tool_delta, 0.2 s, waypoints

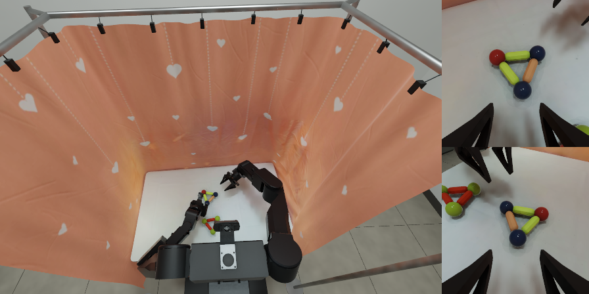R 11 1165 601, -76 49 -43, -51 -4 86, 53. L -123 1166 480, 22 71 67, 95 -1 -31, 52. Camera 1252, 0 78 63, 100 1 0

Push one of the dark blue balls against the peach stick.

done
